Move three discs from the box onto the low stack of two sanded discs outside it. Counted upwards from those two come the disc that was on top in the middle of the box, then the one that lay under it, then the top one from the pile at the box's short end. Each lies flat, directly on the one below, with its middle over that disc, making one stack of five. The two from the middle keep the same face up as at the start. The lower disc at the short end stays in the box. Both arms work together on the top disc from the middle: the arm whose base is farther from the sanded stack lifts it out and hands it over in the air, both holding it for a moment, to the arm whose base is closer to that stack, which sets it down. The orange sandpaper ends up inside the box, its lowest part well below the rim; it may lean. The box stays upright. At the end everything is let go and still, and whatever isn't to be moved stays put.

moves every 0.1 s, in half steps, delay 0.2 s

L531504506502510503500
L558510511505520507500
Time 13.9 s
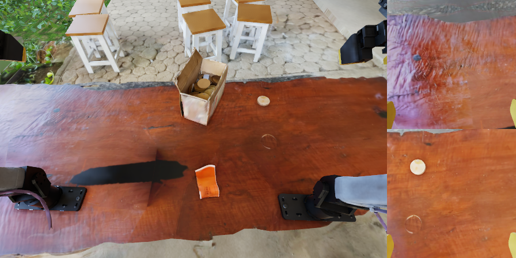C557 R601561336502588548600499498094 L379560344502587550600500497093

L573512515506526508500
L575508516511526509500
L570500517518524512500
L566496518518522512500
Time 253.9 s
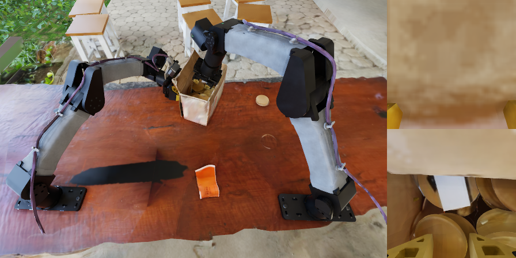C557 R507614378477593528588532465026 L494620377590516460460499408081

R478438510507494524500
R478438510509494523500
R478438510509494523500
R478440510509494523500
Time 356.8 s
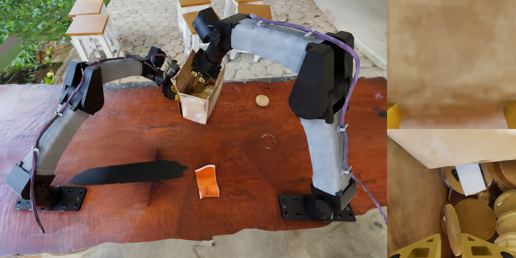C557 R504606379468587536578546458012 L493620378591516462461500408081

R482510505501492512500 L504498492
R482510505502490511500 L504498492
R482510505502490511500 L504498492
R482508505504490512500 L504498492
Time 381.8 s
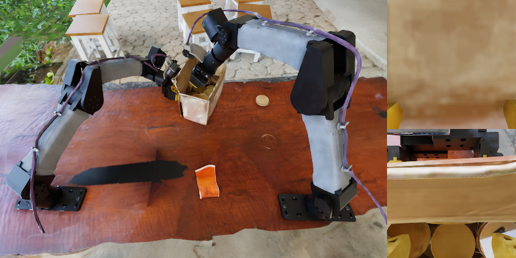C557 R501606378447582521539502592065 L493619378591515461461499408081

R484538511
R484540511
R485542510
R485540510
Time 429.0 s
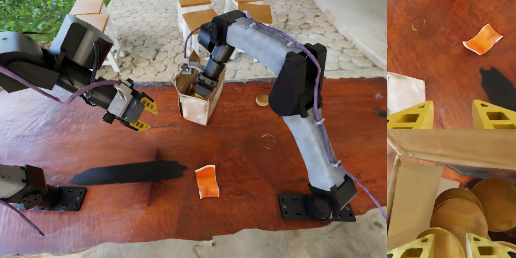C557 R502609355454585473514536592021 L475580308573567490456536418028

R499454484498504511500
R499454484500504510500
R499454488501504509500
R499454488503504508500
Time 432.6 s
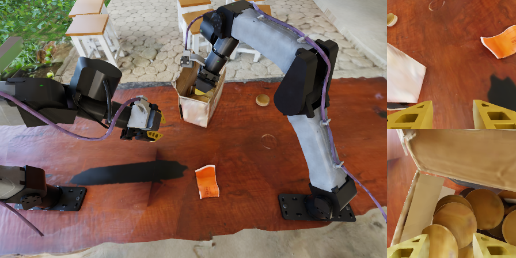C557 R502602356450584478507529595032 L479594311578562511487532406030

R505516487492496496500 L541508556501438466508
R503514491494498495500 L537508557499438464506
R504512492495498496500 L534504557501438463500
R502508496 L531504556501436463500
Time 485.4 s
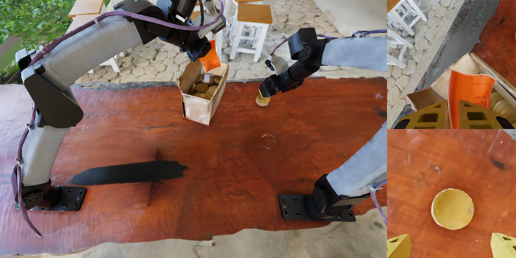C557 R574616369484591539593500537063 L511574377554560559550533420005

hold
L502526503496512505500
L503554505492522510500
L506576505489528512500
L506592508486530515500
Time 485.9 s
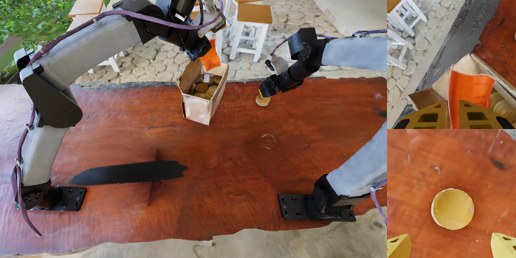C557 R574616369484591539593500537063 L511574377555560558549533420005

L507598510485528513500
L511590505486522512500
L514600503485518513500
L516610501485516513500
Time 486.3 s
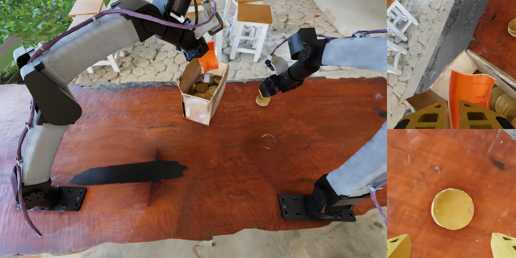C557 R574616369484591539593500537063 L510576378559561552540534415005

L512616504483514514500
L512614506485512513500
L510602510487508509500
L510598510488506508500
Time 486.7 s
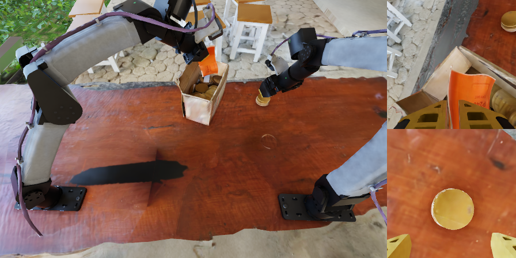C557 R574616369484591539593500537063 L510580377561564548534533412005

L510594510488506508500
L511582509492506506500
L511570509492506503500
L508570509491504504500
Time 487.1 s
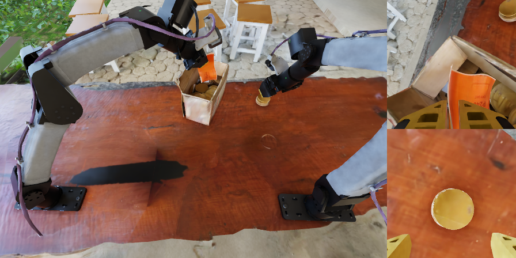C557 R574616369484591539593500537063 L510585377559566545533532411005

L508560509491504504500
L508554509492504503500
L508552509492504503500
L508554509492504503500
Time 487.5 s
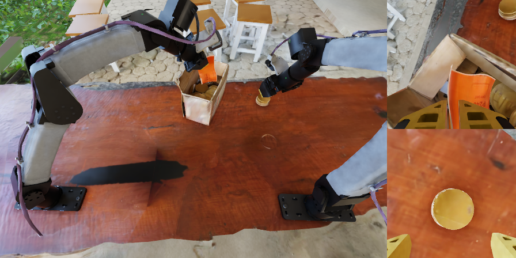C557 R574616369484591539593500537063 L510587377559567545532532411005

L508552509492504503500
L506544505495502503500
L504522502
hold
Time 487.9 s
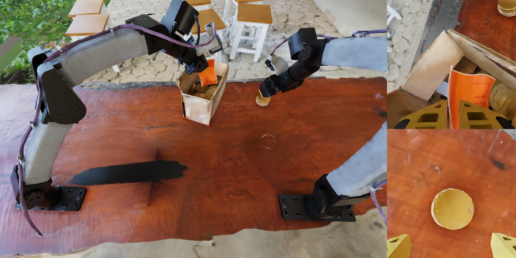C557 R574616369484591539593500537063 L511593378559569542531529410005

L502492499
L501494497
L499494498
L498496497
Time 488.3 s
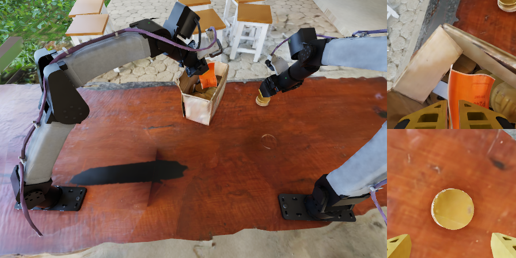C557 R574616369484591539593500537063 L511595379559569542530529409005

L498496497
L498498497
L498496497
L498496497
L499492498
L499492498
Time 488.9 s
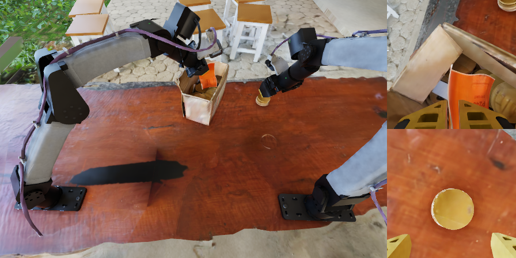C557 R574616369484591539593500537063 L511595379559569542530529409005

L499492498
L499492498
L499492498
L499492498
L499492498
L499492498500500500518
L499492498500500500518
L499492498500500500511
L499492498
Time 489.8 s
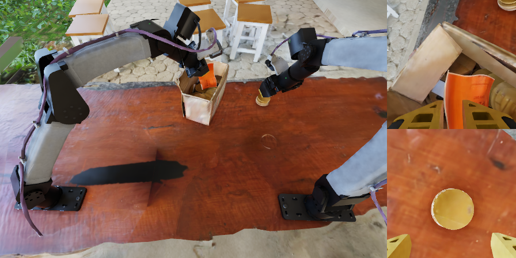C557 R574616369484591539593500537063 L511596379559569542530529409017

L499492498
L499492498
L499492498
L500492500
L492480496
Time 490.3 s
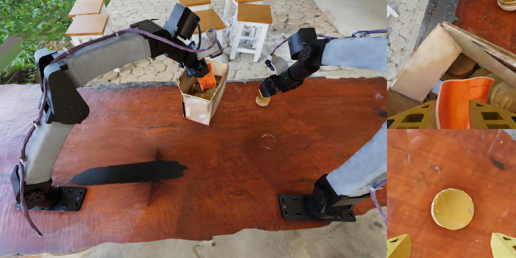C557 R574616369484591539593500537063 L511596379558570542530529409022

L487472492
L481468486
L477466484
L473468482
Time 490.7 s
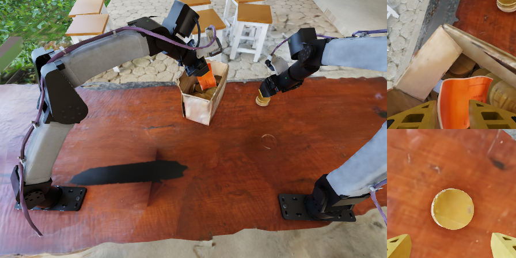C557 R574616369484591539593500537063 L511592378559569542530529409022

L472472481497500502500
L468462478
L464448476497500502500
L462432477498500501500
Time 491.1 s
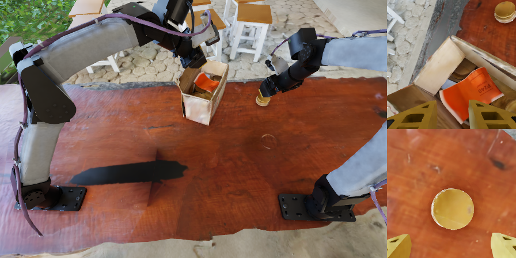C557 R574616369484591539593500537063 L508582375561566544531530410022

L464414479
L472434488
L478470493
L484520499495500506500
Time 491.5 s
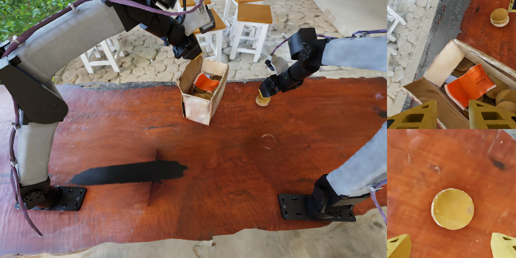C557 R574616369484591539593500537063 L504569372562565544532531410022

L489538502491500508500
L493534505493500507500
L496524508
L497520507
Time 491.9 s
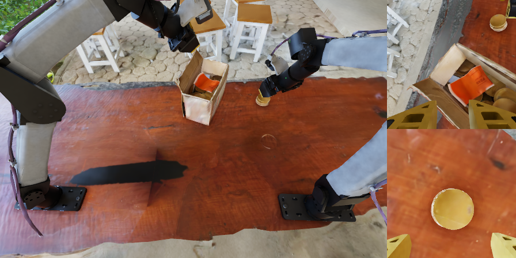C557 R574616369484591539593500537063 L502566371562565544531531410022

L502518506
L504518502
L506518501
L506518501
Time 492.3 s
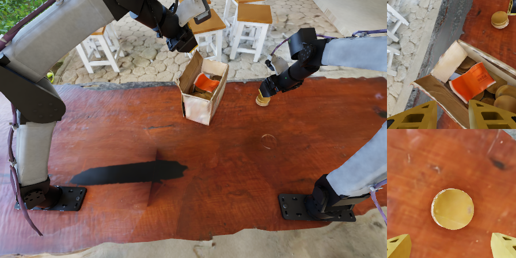C557 R574616369484591539593500537063 L501566371561566544532531410022

L504518502
L504516502
L504516502
L504516502
L504516502
L504514502
L504510502
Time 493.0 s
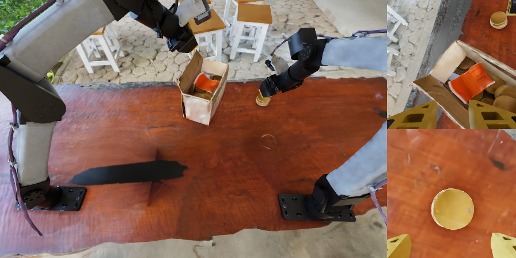C557 R574616369484591539593500537063 L501567371561566544531531410022

hold
hold
L500492500
L499492498
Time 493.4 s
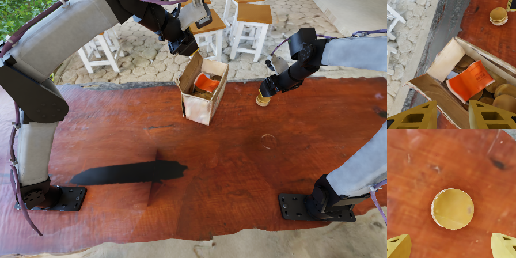C557 R574616369484591539593500537063 L501569372560567543531530410022

L499492498
L500492500
L500492500
L499492498
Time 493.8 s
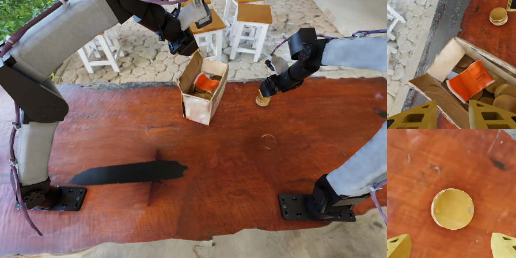C557 R574616369484591539593500537063 L501569372560567543531530410022

L500492500
L500494500
L499492498
L499494498
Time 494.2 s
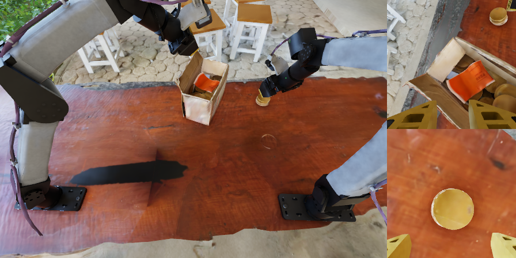C557 R574616369484591539593500537063 L501569372560567543531530410022

L500494500
L500494500
L500494500
L500494500
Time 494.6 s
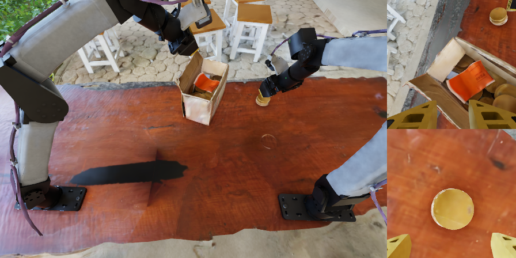C557 R574616369484591539593500537063 L501569372560567543531530410022

L500494500
done
